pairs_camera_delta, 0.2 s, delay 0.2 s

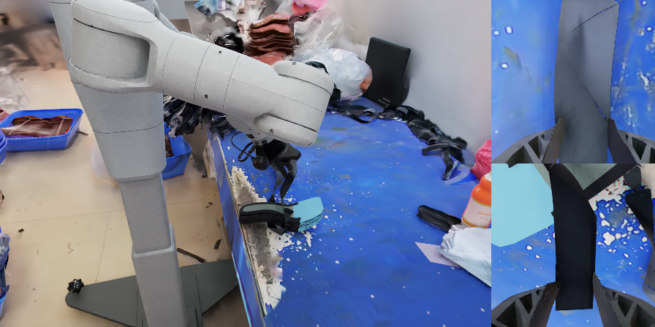R 126 33 992, 46 64 61, -73 -12 68, 31. L 108 -11 1224, 2 91 41, -99 8 -13, 33. Camera 683, 0 -84 -54

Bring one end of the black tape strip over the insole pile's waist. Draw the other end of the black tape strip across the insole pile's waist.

R: position x=+0 y=+17 z=+34 rotation rx=-12.7 ry=-10.4 rz=+2.7 grip=-31 | L: position x=+0 y=+0 z=+0 grip=-33
